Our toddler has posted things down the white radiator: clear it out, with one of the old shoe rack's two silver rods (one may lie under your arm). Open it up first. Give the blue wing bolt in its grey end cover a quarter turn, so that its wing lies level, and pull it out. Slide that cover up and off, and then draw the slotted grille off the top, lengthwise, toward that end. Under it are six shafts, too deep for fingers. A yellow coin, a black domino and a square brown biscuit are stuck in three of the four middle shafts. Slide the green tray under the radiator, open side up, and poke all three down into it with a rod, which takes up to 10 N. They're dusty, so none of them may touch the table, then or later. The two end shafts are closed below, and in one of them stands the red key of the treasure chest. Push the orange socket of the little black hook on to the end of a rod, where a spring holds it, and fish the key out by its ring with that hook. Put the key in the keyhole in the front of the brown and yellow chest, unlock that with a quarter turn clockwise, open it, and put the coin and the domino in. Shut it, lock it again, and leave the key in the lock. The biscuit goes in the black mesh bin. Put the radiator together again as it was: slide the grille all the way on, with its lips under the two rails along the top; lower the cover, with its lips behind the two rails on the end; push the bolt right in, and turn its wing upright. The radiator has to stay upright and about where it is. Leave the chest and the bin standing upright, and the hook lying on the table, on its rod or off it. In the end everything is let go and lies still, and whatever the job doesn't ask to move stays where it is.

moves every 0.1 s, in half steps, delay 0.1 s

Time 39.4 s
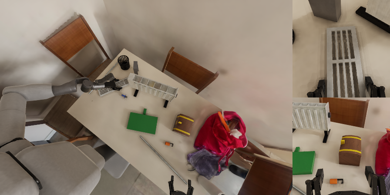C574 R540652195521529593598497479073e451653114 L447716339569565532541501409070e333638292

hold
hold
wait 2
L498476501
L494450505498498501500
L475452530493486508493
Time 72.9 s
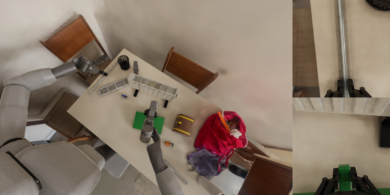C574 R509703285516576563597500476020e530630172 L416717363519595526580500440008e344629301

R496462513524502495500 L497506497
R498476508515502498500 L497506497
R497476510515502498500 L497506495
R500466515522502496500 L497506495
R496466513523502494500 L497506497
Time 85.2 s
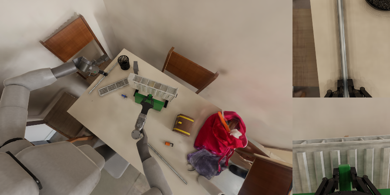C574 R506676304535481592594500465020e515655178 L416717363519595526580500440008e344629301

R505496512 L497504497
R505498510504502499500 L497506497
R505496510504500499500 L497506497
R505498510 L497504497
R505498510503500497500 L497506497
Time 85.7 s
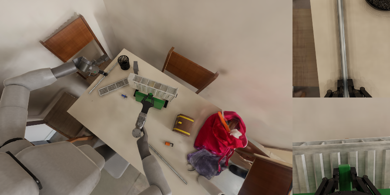C574 R507676306534478591594500465020e514656180 L416717363519595526580500440008e344629301

R504498509505500497500 L497506497
R504498509 L497504497
R503502505 L497504497
R503504503 L497506497
R501506502 L497506497
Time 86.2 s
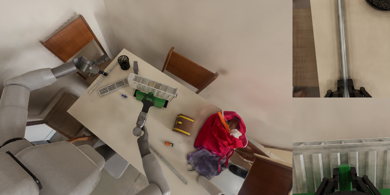C574 R508677308534476591594500465020e513657182 L416717363519595526580500440008e344629301

R502506501 L497506497
R500506500 L497506497
R500506500 L497504497
R500506500 L497506497
R500506500 L497506497
R501506498 L497506497
R501506498 L497506497
R501506498 L497504497
R501506498 L497504497
R501506498 L497506497
R501506498 L497506497
R501506498 L497504497
R501506498 L497504497
R500506500 L497506497
R500506500500502500509 L497506497
R501506498 L497504497
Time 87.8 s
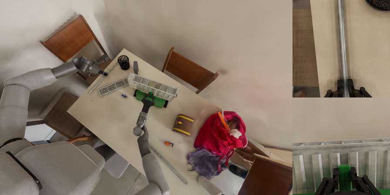C574 R508677308534475591594500465020e512657182 L416717363519595526580500440008e344629301

R501504498 L497506497
L497506497
L497504497
R499498498496500501500 L497506497
R498498493493500502500 L497506497
R496496493493498502500 L497504497
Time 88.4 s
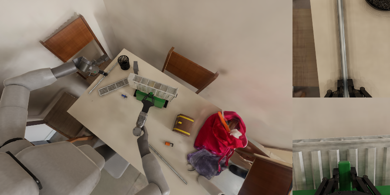C574 R508678307535477591593499464020e512657182 L416717363519595526580500440008e344629301

R496494493493498502500 L497504497
R497492497 L497506497
R497492497497500503500 L497506497
R497492495495500503500 L497504497
R495492494495500503500 L497504497
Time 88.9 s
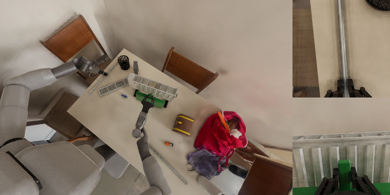C574 R507679305535484592593499464020e514656179 L416717363519595526580500440008e344629301

R497492495495500503500 L497506497
R497490497 L497506497
R497490495493498504500 L497504497
R497492495486498506500 L497504497
R497488495486500504500 L497506497
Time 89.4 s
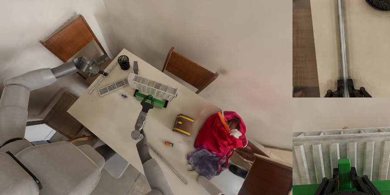C574 R506680304535492593594500465020e517653176 L416717363519595526580500440008e344629301

R498486499481500507500 L497506497
R499488502476500512500 L497506497
R501484504474500511500 L497504497
R501482504474500509500 L497504497
R501480504474498509500 L497506497
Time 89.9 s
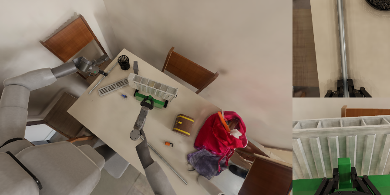C574 R506681303535518592593499464020e521648174 L416717363519595526580500440008e344629301

R501480504474498511500 L497506497
R500480506474500511500 L497504497
R500480506476500510500 L497504497
R500478508476500510500 L497506497
R500478508474500509500 L497506497
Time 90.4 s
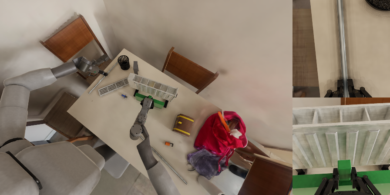C574 R506682302531546583594500465020e524642177 L416717363519595526580500440008e344629301

R500478508474500509500 L497506497
R504480509476500510500 L497504497
R504480509476500510500 L497504497
R504480509474500509500 L497506497
R505480512486500504500 L497506497
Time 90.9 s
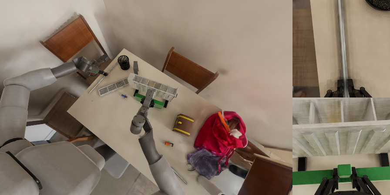C574 R505682301525570567594500465020e525638184 L416717363519595526580500440008e344629301

R505480512 L497504497
R502486507 L497504497
R502486507 L497506497
R500486506 L497506497
R500486506 L497504497
R502486507 L497504497
R500486506 L497506497
R500486506 L497506497
R500486506 L497506497
R500486506 L497504497
R500486506 L497504497
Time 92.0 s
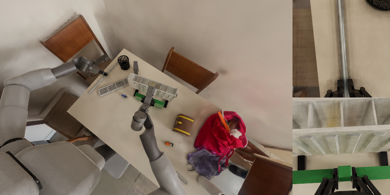C574 R506682302524573564594500465020e525636187 L416717363519595526580500440008e344629301

R500488506 L497506497
R501492504 L497506497
R501496502 L497504497
L497506497
L497506497
R499498502502500501506 L497504497
L497504497
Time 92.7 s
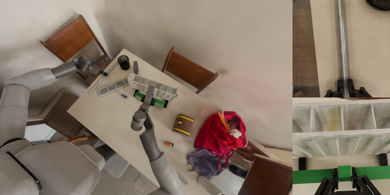C574 R506680303524572565594500465020e525636187 L416717363519595526580500440008e344629301

L497506497
L497506497
L497506497
R498502487512500495500 L497504497
R494502477524500490500 L497504497
R488512476514500494500 L497506497
R486516477516500494500 L497506497
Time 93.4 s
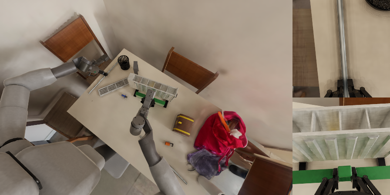C574 R506679301527564572594500465020e525638182 L416717363519595526580500440008e344629301

R492508479526500491500 L497506497
R485524466523498492500 L497504497
R484526468521498492500 L497504497
R486522475514500494500 L497506497
R486524475507500498500 L497506497
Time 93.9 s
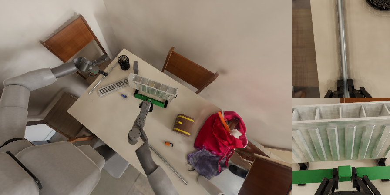C574 R504680296532544584594500465020e525641172 L416717363519595526580500440008e344629301

R489520474507500498500 L497506497
R489522472507500498500 L497504497
R489524474 L497504497
R489522474 L497506497
R489522474496498501500 L497506497
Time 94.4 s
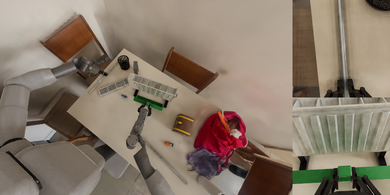C574 R501683291533538587593500464020e524643167 L416717363519595526580500440008e344629301

R487526471491498502500 L497504497
R488528469491500504500 L497504497
R487530471491500504500 L497506497
R487532471488500505500 L497506497
R487534471486500504500 L497504497
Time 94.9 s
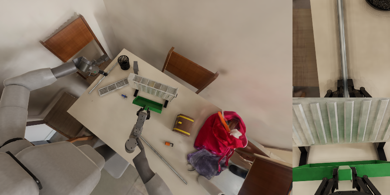C574 R499687285532541585594500465020e524643164 L416717363519595526580500440009e344629301

R489534472486500504500 L497504497
R491534474486500504500 L497506497
R491536474486500504500 L497506497
R490536476488500505500 L497504497
R492538479486500504500 L497504497
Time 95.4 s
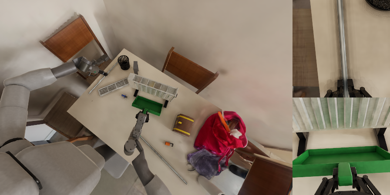C574 R497692280531549581594500465020e524642163 L416717363519595526580500440009e344629301

R495540482486500504500 L497506497
R496538486486500504500 L497506497
R496542491486500504500 L497504497
R499540498489500503500 L497504497
R500536500491500504500 L497506497
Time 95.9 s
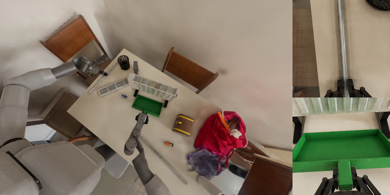C574 R496700278529558576594500465020e524643163 L416717363519595526580500440009e344629301

R503534503493500502500 L497506497
R504534507 L497504497
R504534509 L497504497
R504534509 L497506497
R505532512 L497506497
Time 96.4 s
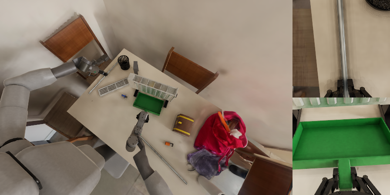C574 R497706280528560575594500465020e523645166 L416717363519595526580500440008e344629301

R505530512 L497504497
R506528514 L497504497
R506528516 L497506497
R506526516 L497506497
R507522521 L497504497
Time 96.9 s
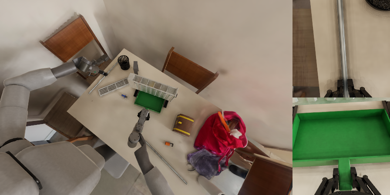C574 R499712285528561574594500465020e521648169 L416717363519595526580500440008e344629301

R510520522 L497504497
R510516522 L497506497
R507510512 L497506497
R506506514 L497506497
R508504517 L497504497
